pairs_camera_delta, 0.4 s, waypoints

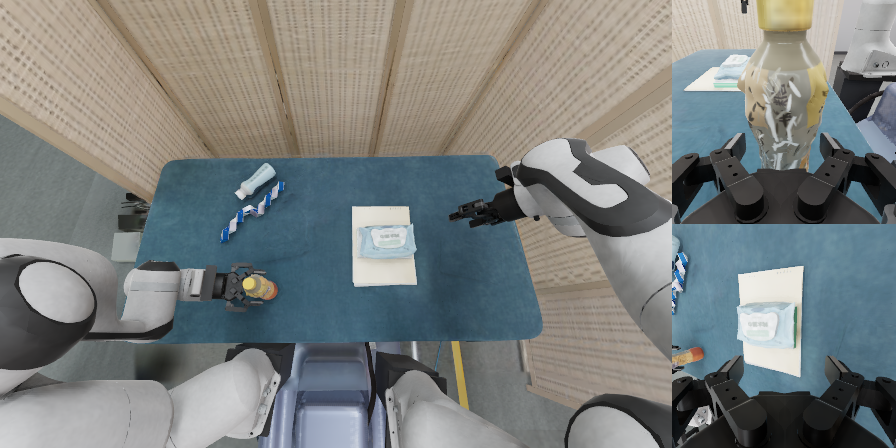R 352 -8 689, -50 30 81, 87 18 47, 85. L -228 196 759, 93 13 35, 0 94 -35, 79. Camera 870, 0 -35 -94

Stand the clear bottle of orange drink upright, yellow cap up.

R: position x=+0 y=+0 z=+0 | L: position x=-31 y=-6 z=-13 rotation rx=+0.1 ry=+0.0 rz=+0.0 grip=+5
